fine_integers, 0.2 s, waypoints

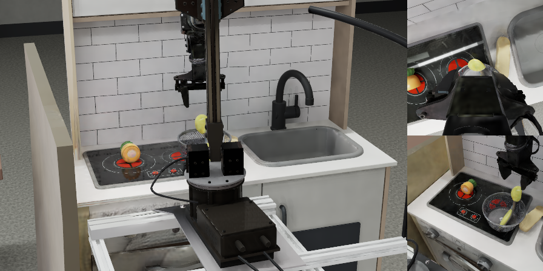R 301 -74 120, 23 -11 -97, -32 -95 3, 48. Camera -1036 367 577, 89 -30 -36, -32 -95 0
30116,-7373,11956,30110,-4940,3732,4797

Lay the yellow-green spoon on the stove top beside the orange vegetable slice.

30636,-7675,11337,29995,-5234,3570,4759
